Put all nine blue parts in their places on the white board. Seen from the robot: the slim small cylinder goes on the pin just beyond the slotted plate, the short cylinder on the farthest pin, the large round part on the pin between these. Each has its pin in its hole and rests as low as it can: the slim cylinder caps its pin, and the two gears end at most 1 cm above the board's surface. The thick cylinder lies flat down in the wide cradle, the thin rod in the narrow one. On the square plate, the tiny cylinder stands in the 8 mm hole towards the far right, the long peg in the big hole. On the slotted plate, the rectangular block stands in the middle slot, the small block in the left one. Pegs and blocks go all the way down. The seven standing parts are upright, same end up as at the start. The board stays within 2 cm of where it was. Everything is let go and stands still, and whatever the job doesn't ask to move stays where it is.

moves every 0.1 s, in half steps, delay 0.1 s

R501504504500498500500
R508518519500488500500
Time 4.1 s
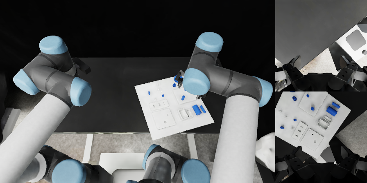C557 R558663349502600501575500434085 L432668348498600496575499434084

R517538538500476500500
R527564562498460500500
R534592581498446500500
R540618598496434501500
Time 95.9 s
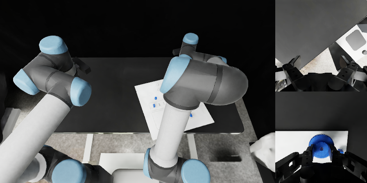C557 R571721421500600500596500527031 L432668348498600496575499434085

hold
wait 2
R450502478
R346502423
R254506357
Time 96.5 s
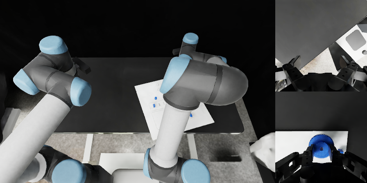C557 R569721421500600500596500527031 L432668348498600496575499434085

R277506366
R330506393
R361506398
R410506431
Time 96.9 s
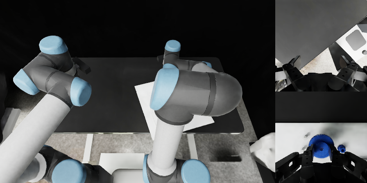C557 R542722406500600500596500527031 L432668348498600496575499434085

R440504450
R463504469
R482502484
R491502491
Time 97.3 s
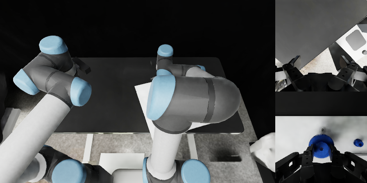C557 R535722401500600500596500527031 L432668348498600496575499434085

R495502493
R497502496
hold
hold
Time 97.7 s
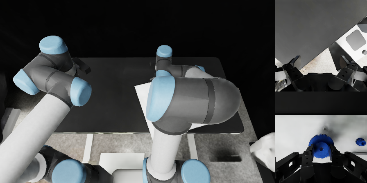C557 R534722400500600500596500527031 L432668348498600496575499434085

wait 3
R502504500
R500506500
R500508500
R498510500
R498512498
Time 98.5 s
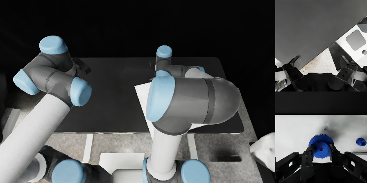C557 R534722400500600500596500527031 L432668348498600496575499434085

R498512498
R500514498
R500514498
R500514498
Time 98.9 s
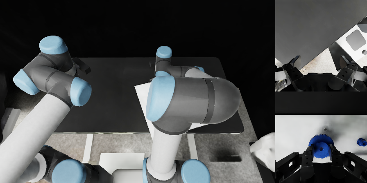C557 R534723400500600501596500527031 L432668348498600496575499434085

R500512498
R500512498
R500510498
R500510498
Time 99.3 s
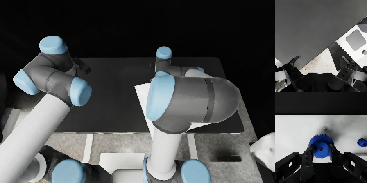C557 R534724400500600501596500527031 L432668348498600496575499434085

R500510498
R500510500
R500512500
R500510500
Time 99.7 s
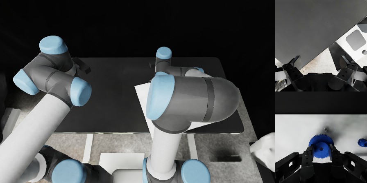C557 R534725399500600500596500527031 L432668348498600496575499434085

R500508500
R500508500
R500506500
R500504500
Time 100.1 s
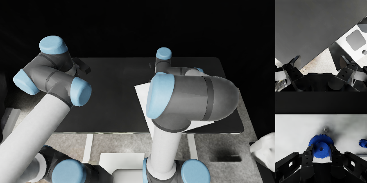C557 R534726400500600500596500527031 L432668348498600496575499434085

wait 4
R500504500
R500508500
R500512500
R500516500
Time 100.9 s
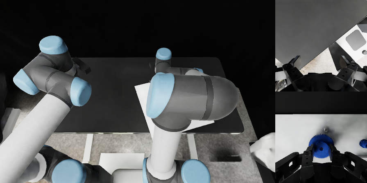C557 R534726400500600500596500527031 L432668348498600496575499434085

R500516500
R500516500
R500514500
R500512500
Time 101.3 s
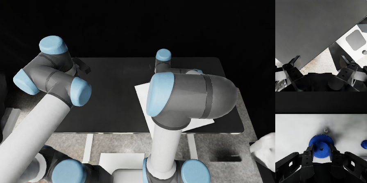C557 R534728400500600500596500527031 L432668348498600496575499434085

R500510500
R500508500
R500504500500500500514
R500502500500500500509
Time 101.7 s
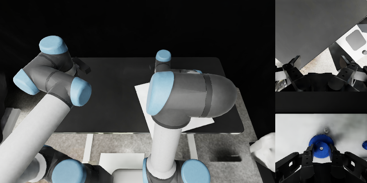C557 R534730400500600500596500527031 L432668348498600496575499434085

R500502500500500500509
R500500500500500500509
R500500500500500500506
hold
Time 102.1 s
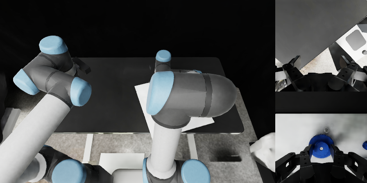C557 R534730400500600500596500527040 L432668348498600496575499434085

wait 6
R500488500
R500476500
R500464500
R500460502
R500464502
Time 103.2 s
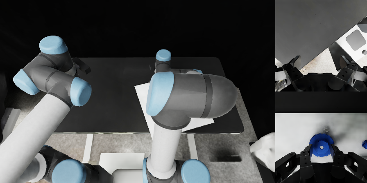C557 R534728399500600499596500527040 L432668348498600496575499434085

R500470504
R500478504
R501484504
R501488504
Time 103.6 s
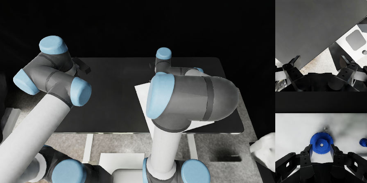C557 R534725399500600499596500527040 L432668348498600496575499434085

R501490504
R501492504
R500494504
R500496502
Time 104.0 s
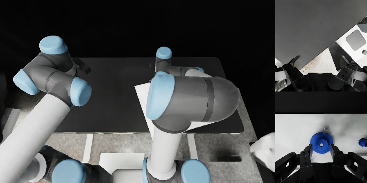C557 R534724399500600500596500527040 L432668348498600496575499434085

hold
hold
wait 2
R554504521
R661508552
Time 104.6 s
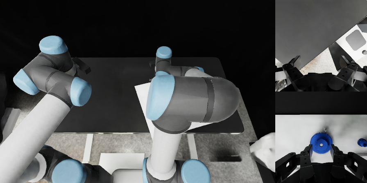C557 R534724400500600500596500527040 L432668348498600496575499434085

R718512565
R695512554
R643510536
R582508518
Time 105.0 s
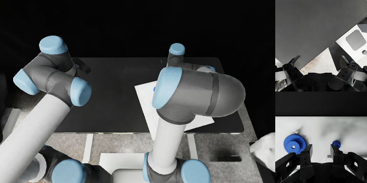C557 R554724406500600500596500528040 L432668348498600496575499434085

R541508507
R520508502
R510508499
R504506499
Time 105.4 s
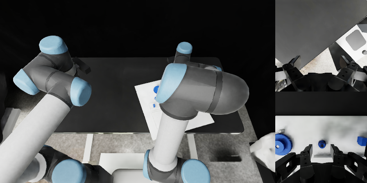C557 R561725408500600500596500527040 L432668348498600496575499434085

R502504500
hold
hold
hold
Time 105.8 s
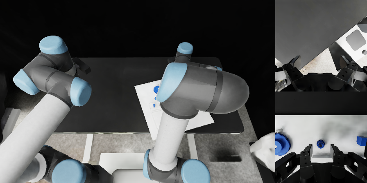C557 R562725408500600500596500527040 L432668348498600496575499434085

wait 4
R498508500
R496524500
R498534498
R498532498
R498524498
R498516498
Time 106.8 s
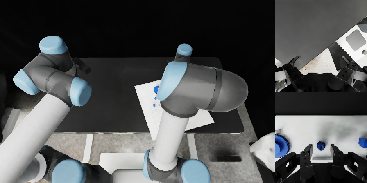C557 R562728408500600500596500527040 L432668348498600496575499434085

R498510498
R498506498
R499506496
R499504496
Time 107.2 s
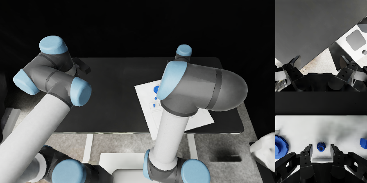C557 R562729408500600500596500527040 L432668348498600496575499434085

R500504498
hold
hold
hold
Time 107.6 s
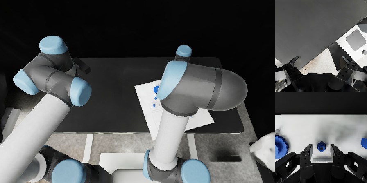C557 R561730408500600500596500527040 L432668348498600496575499434085

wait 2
R500498500500500500460
R500498500500500500460
R500498500500500500460
hold
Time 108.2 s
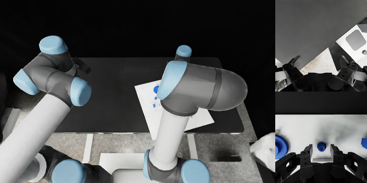C557 R561730408500600500596500527026 L432668348498600496575499434085

R500498500500500500474
R500498500500500500487
R500498500500500500486
R500498500500500500486
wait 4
R502486502
R502474502
R502470502
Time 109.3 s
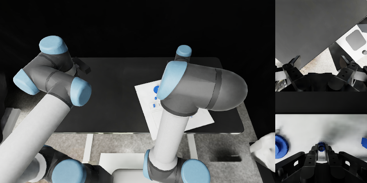C557 R561729407500600499596500527014 L432668348498600496575499434085

R500474502
R500482502
R500490502
R500494502
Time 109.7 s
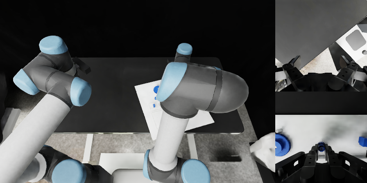C557 R561726408500600499596500527014 L432668348498600496575499434085

hold
hold
hold
hold
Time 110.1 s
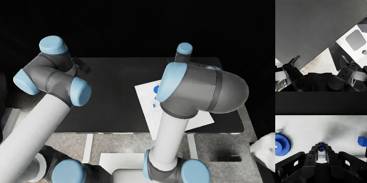C557 R561726408500600500596500527014 L432668348498600496575499434085

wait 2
R445492507
R339474517
R285464514
R309468511
R363478503
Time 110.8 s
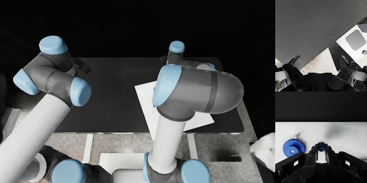C557 R544723410500600500596500527014 L432668348498600496575499434085

R421488500
R462494499
R482498500
R492500499
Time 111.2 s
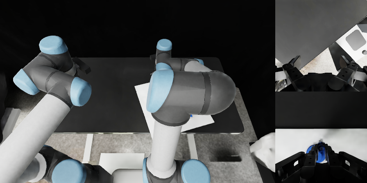C557 R535721410500600500596500527014 L432668348498600496575499434085

hold
hold
hold
hold
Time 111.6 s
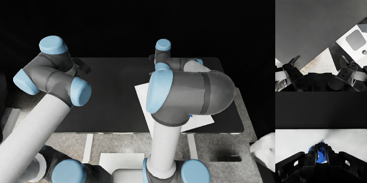C557 R534721410500600500596500527014 L432668348498600496575499434085

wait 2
R502504500
R502508498
R502512498
R500514498
R500516498
R500514498
R500514498
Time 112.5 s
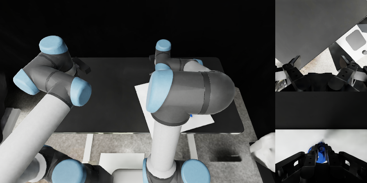C557 R534722410500600500596500527014 L432668348498600496575499434085

R500514498
R500514498
R500514498
R500512498
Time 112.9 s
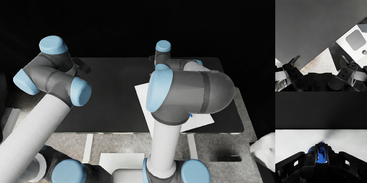C557 R534723410500600500596500527014 L432668348498600496575499434085

R500512498
R500510498
R498510498
R498510498
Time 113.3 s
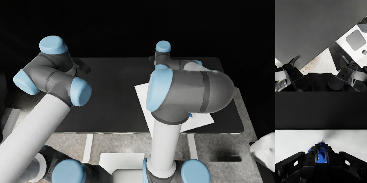C557 R534724410500600500596500527014 L432668348498600496575499434085

R500510498
R500510498
R498510498
R498510498
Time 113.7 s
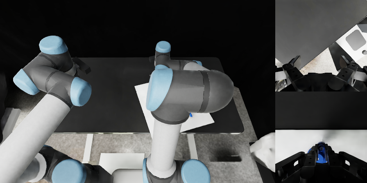C557 R534724410500600500596500527014 L432668348498600496575499434085

R498510498
R498512498
R498510498
R498508498
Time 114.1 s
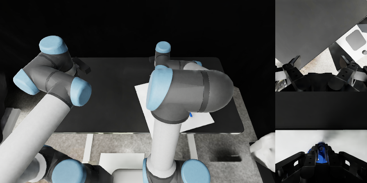C557 R534725410500600500596500527014 L432668348498600496575499434085

R498508498
R498506498
R500506498
R500504498
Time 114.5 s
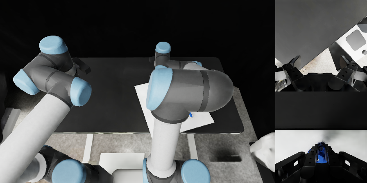C557 R534726410500600500596500527014 L432668348498600496575499434085

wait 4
R500500500
R500502500
R500504500
R500504500
R500506500
R500506500
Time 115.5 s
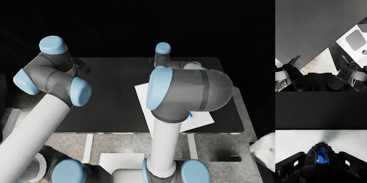C557 R534726410500600500596500527014 L432668348498600496575499434085

R500506500
R500506500
R500506500
R500506500
